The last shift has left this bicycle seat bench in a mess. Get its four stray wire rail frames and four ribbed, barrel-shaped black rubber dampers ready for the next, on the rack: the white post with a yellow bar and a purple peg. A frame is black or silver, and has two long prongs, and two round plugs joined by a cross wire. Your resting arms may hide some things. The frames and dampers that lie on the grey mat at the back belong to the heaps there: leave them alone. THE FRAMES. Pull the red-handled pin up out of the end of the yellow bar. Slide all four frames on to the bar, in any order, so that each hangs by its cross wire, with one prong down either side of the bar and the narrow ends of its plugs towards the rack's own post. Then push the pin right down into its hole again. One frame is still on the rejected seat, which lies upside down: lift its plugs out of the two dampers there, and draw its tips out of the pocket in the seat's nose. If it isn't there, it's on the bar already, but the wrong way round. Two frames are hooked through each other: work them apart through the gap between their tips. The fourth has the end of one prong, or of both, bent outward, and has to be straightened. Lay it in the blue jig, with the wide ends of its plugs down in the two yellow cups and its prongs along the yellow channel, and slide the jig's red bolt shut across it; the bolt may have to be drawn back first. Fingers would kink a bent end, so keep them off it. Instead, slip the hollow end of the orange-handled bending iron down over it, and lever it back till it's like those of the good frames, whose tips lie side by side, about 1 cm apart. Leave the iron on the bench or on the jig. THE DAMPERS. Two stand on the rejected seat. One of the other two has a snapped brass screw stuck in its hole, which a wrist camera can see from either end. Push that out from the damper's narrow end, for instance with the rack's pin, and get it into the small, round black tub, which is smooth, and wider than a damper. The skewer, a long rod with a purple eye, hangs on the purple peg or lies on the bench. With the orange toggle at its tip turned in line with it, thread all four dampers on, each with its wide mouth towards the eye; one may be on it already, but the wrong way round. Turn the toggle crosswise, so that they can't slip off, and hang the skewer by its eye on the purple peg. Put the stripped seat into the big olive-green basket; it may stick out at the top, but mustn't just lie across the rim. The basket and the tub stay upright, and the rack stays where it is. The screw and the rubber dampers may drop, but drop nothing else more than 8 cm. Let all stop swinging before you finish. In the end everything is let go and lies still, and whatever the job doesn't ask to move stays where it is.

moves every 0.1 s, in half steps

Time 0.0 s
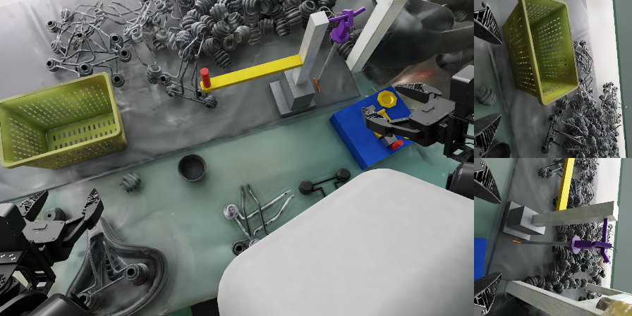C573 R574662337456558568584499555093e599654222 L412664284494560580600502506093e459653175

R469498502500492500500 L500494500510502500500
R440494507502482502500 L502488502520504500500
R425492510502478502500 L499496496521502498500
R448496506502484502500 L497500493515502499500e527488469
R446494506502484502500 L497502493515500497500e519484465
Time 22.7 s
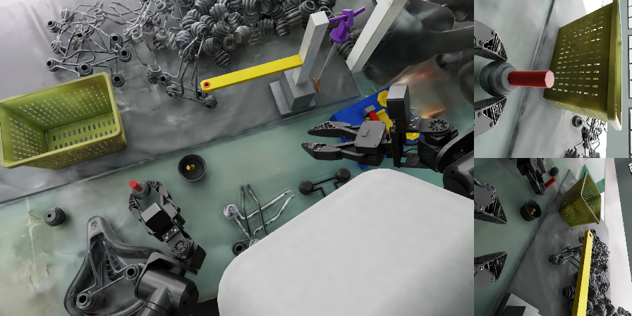C573 R539674315420554527548529583040e627639226 L431717294438541568575502567049e441650181

R548504503496514497500 L502518500
R546504503496514497500 L502506500500500500519
R561508502493520495500 L502500500500500500519
R575512504493522493500 L502500500500500500517
R548504503497514495500 L502500500500500500508
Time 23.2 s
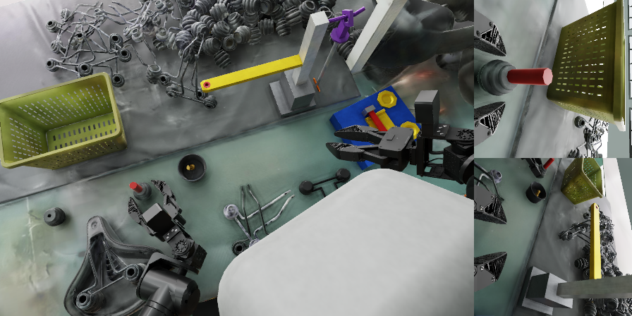C573 R553677316428559536561531573040e626638217 L431718294438541567574502567066e442651181

R549508501495514493500e490502480
R561508502495518493500
R572510506496522491500
R548508503495514493500
R544508503495512493500
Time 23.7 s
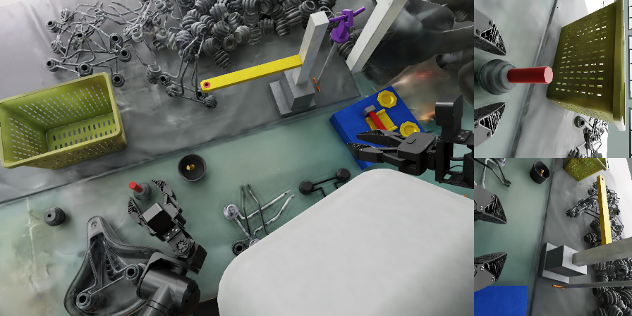C573 R567680316438566542573529562040e624638212 L431718294438541567574502567067e442651181

R560512504496516489500
R571514504496520487500
R546510503498512491500
R546510503496512489500
R563518502495516483500
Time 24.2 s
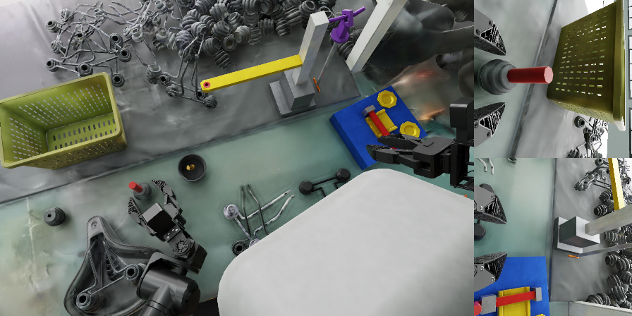C573 R582684316452574547584523550040e623637210 L431718294438541567574502567067e442651181

R568516507497516483500
R567520503496516481500
R567524503494516478500
R554518504495512483500
R531508506498506489500
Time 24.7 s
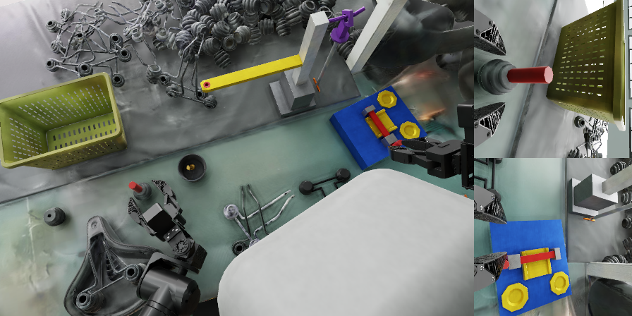C573 R598689317471583548592511538040e624637211 L431718294438541567574502567067e442651181

R528508503500506492500e513490505
R530510504498506489500e513490505
R533512500496506489500
R522508502499504494500
R516506501499504494500
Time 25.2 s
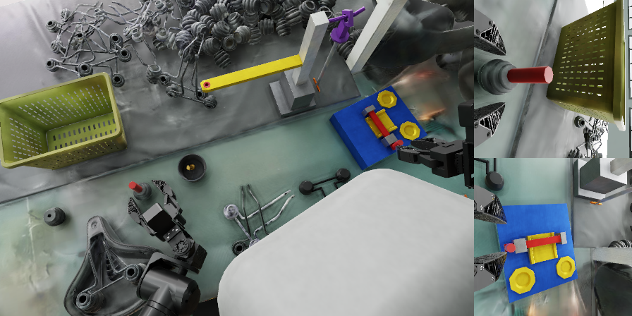C573 R604692317480585548594504533040e625636212 L431718294438541567574502567067e442651181

R516506499499504494500
R509502504e511492504
R508504502498502498500e513490505
R516506499497502495500
R514502503499502496500
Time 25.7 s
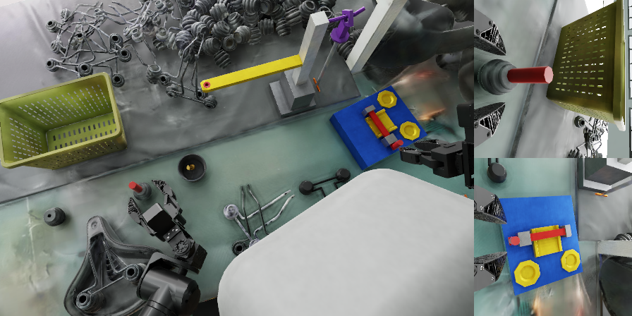C573 R607693317484586547595501531040e627635213 L431718294438541567574502567067e442651181

R512502502
R506500503
hold
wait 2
R499508506 L516478489500504500500
R496516509 L531454479498506500500
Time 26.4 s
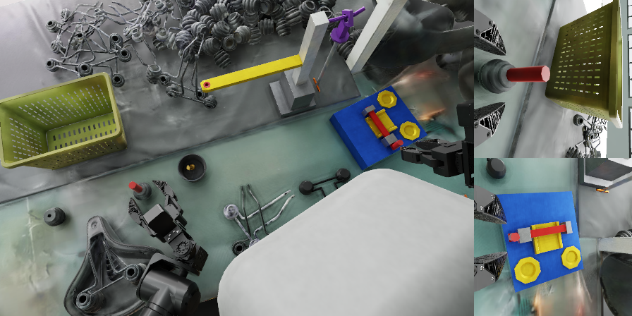C573 R608695318485587548595500530040e627635213 L433715292439541568575503566067e440650180

R494520511 L538446473498508500500
R493524515 L552456484498518498500
R493526515 L567472493496530497500
R494520511e510494510 L552482496496524497500
R494520511e512492511 L552486496496524497491e487484481
